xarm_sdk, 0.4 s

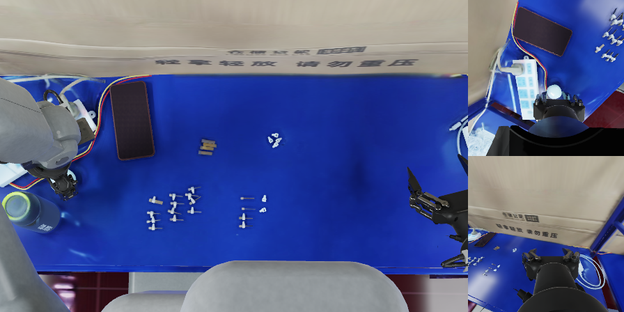R 299 -335 198, 79 20 -57, 26 -97 2, 89. L 287 342 16, -10 15 -98, -85 -53 0, 54. Camera 109 2 1301, 18 0 -98, 1 -100 0
right.set_servo_cartesian([299.2, -335.3, 197.9, 178.3, -54.9, 16.2])
right.set_gripper_position(850)
left.set_servo_cartesian([287.2, 341.9, 16.0, 180.0, 10.4, -57.8])
left.set_gripper_position(517)

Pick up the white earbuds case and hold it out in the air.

left.set_servo_cartesian([289.4, 340.3, 24.0, 180.0, 10.3, -57.9])
left.set_gripper_position(377)
